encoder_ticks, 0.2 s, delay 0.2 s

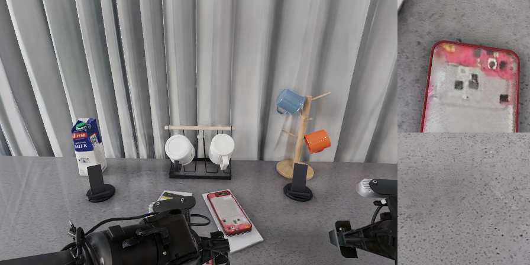R joints -5 69 -48 9 32 -12, 325 -313 131, 70 0 -71, 1 -100 0, 99. L joints -52 103 -76 31 46 -76, 339 15 64, 57 -7 -82, 9 -98 15, 99. Camera 5 -8 476, 92 0 -39, 0 -100 0
1986,2828,1500,2150,2411,1914,99,1459,3224,1179,2401,2570,1187,99

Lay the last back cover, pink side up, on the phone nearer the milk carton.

1986,2828,1500,2150,2411,1914,100,1403,3270,1192,2557,2580,1106,100
